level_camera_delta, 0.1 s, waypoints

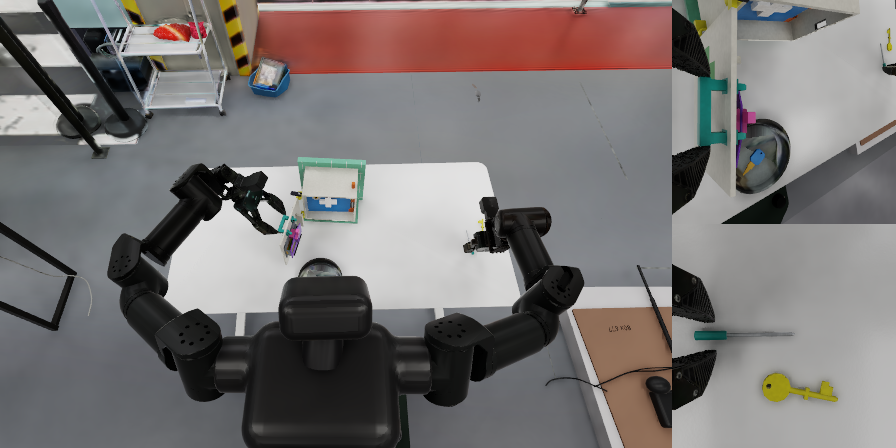R 473 1241 584, -1 98 22, 100 0 6, 27. L -181 1077 601, 62 76 -18, -25 -3 -97, 63. Camera 1256, -1 87 49, 100 1 0

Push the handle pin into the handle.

R500499500500500500500 L501500500500501499459
